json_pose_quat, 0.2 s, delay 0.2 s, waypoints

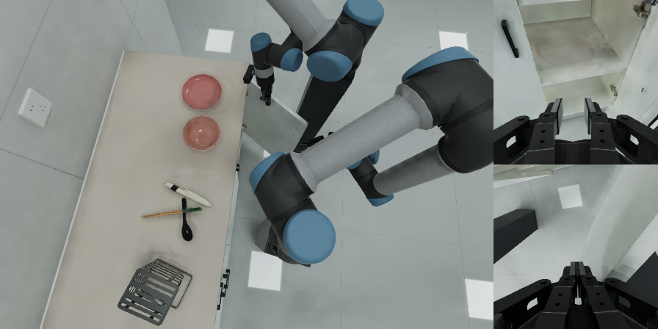R 218 -216 345, -25 24 -94, -1 -97 -25, 1. L 9 -60 305, 82 -4 -58, -5 -100 0, 24. Camera 134 373 1371, 8 -26 -96, -95 -30 0
{"right": {"position": [0.218, -0.216, 0.345], "rotation": [0.125, -0.984, -0.012, 0.126], "gripper": 0.001}, "left": {"position": [0.009, -0.060, 0.305], "rotation": [0.010, 0.888, -0.022, 0.460], "gripper": 0.024}}

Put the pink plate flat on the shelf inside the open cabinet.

{"right": {"position": [0.214, -0.225, 0.346], "rotation": [0.117, -0.984, -0.038, 0.127], "gripper": 0.000}, "left": {"position": [0.008, -0.059, 0.308], "rotation": [0.009, 0.891, -0.026, 0.453]}}
